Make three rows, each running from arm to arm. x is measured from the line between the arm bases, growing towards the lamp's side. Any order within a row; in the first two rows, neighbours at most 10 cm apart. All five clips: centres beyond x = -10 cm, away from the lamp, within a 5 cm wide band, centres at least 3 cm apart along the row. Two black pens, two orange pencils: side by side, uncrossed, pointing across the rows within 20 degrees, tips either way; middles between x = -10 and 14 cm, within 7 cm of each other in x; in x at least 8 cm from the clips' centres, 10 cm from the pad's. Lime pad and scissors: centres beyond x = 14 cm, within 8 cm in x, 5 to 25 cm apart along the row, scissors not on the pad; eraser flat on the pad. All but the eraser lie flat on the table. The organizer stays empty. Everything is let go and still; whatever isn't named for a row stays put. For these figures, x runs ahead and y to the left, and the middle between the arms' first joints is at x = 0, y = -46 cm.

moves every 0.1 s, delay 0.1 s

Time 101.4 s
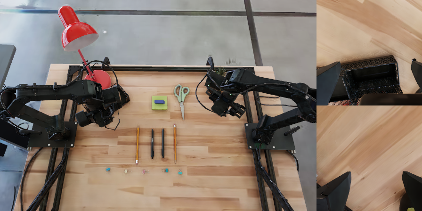C566 R571733349501600500426501568057 L438733341500600501413501451079

hold
hold
hold
hold
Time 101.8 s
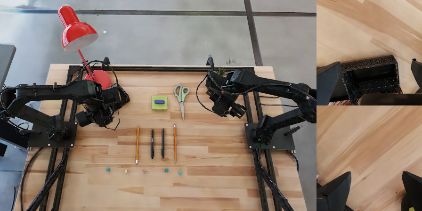C566 R571733349501600500427501568057 L438733341500600501413501451079

hold
hold
hold
hold
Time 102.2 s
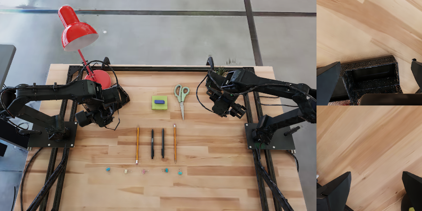C566 R571733349501600500427501568057 L438733341501600501413501451079

hold
hold
hold
hold
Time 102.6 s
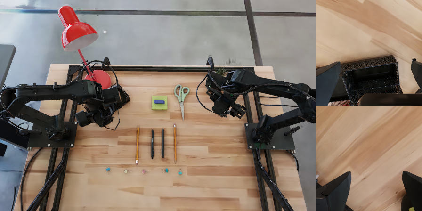C566 R571733349501600500427501568057 L438733341501600501413501451079

hold
hold
hold
hold
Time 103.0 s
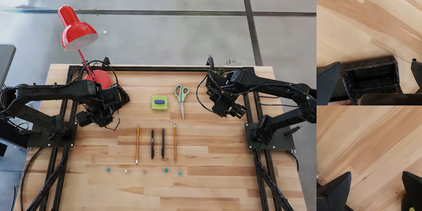C566 R571733349501600500427501568057 L438733341501600501413501451079

done
